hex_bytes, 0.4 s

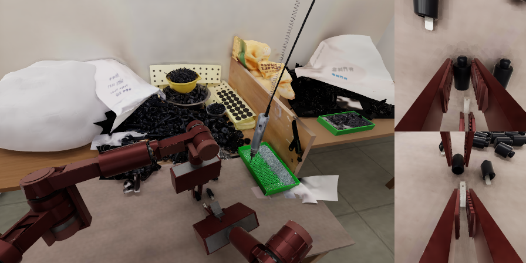R 40 610 319, -33 63 70, 90 -1 44, 6. L -3 613 391, 0 100 -1, 90 0 44, 19. Base. Camera 641, 0 64 77, 100 0 0

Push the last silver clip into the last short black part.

8207A78878197EB809FFF7ED80A8587FF7F67F0DE4800800800
